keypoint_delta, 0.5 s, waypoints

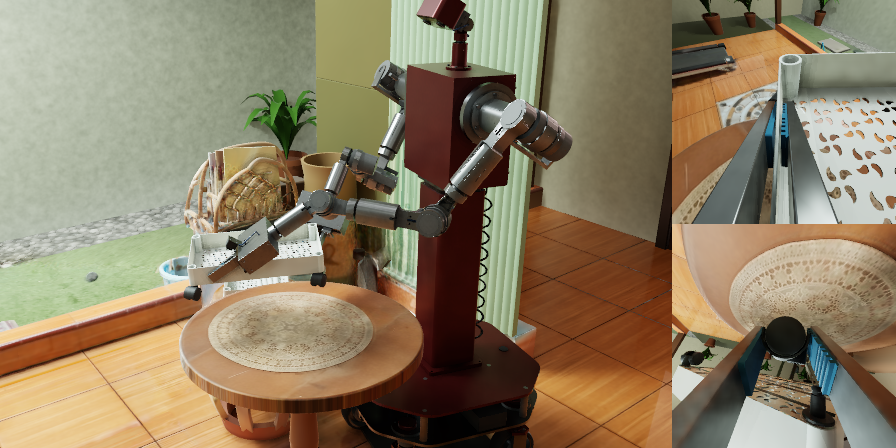R -77 727 1759, -35 74 -58, 91 11 -40, 36. L -281 687 1542, -82 57 -9, -13 -4 99, 4. Camera 847, 0 34 94, 100 0 0

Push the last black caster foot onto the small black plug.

R513491496536505484471497514 L500500500501500496499500505
